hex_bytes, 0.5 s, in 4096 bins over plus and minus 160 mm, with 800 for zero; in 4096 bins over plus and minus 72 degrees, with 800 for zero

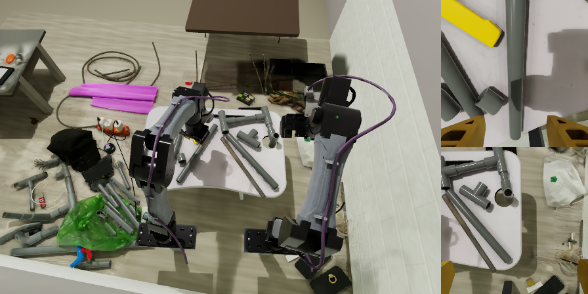R 239 624 399, 2 87 49, 100 1 -5, 93. L -100 827 484, -1 100 0, 88 1 -48, 43. Camera 946, -1 88 48, 100 1 0

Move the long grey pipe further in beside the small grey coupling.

done
